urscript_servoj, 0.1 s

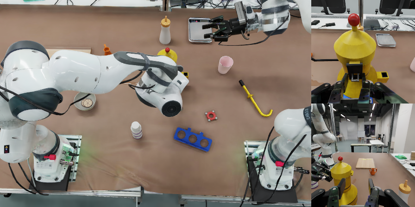R joints -29 13 40 -125 80 109 -133, 505 -186 315, -7 98 -19, 100 7 0, 51. L joints -82 17 11 -120 67 128 -125, 337 -15 203, 81 3 -59, 5 -100 0, 30. Camera -285 17 1158, 44 2 -90, 3 -100 -1
servoj([-0.5004, 0.2227, 0.6987, -2.1803, 1.3883, 1.8997, -2.3240]) # right
rq_move(101) # right
servoj([-1.4379, 0.2908, 0.1880, -2.0938, 1.1671, 2.2367, -2.1898]) # left
rq_move(165) # left

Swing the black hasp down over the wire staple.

rq_move(98) # right
servoj([-1.4476, 0.3123, 0.1894, -2.0764, 1.1735, 2.2013, -2.1890]) # left
rq_move(255) # left
